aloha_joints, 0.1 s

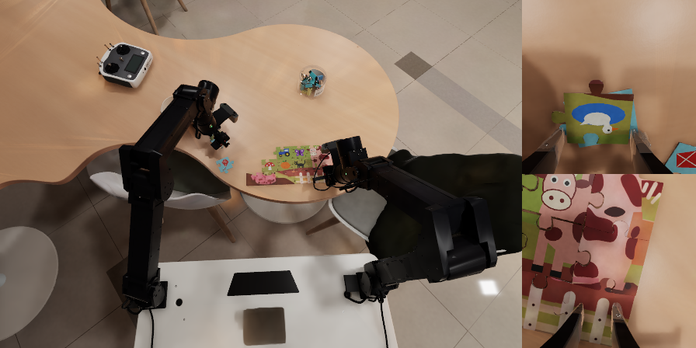R joints 11 91 46 -21 1 1, 331 -242 15, 35 6 -93, 17 -98 0, 23. L joints -19 140 123 -66 4 33, 479 144 15, 6 -8 -99, -77 -64 0, 55. Camera 11 -4 805, 39 -1 -92, -4 -100 -1
[-0.329, 2.436, 2.153, -1.153, 0.062, 0.568, 0.63, 0.189, 1.586, 0.795, -0.370, 0.019, 0.013, 0.26]

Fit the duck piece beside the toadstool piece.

[-0.329, 2.436, 2.154, -1.153, 0.062, 0.568, 0.50, 0.189, 1.586, 0.795, -0.370, 0.019, 0.013, 0.25]
